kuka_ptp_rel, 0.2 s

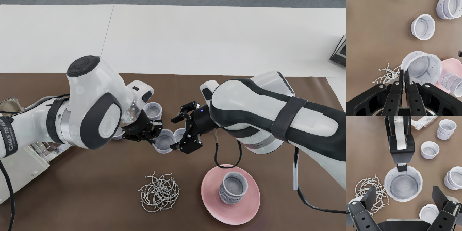R joints 20 3 11 -123 59 138 -98, 487 8 198, 2 71 -71, 100 -3 0, 88. L joints -21 0 -14 -123 -21 134 -22, 483 72 167, 3 -32 -95, 7 -94 33, 5. Camera 151 16 792, 56 -2 -83, 0 -100 2

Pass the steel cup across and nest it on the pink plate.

R: PTP_REL {A1 0.52, A2 1.52, A3 0.68, A4 0.34, A5 0.98, A6 1.60, A7 -0.78}
L: PTP_REL {A1 0.00, A2 0.10, A3 0.00, A4 0.02, A5 -0.07, A6 0.33, A7 0.05}
L: GRIP(0.0)
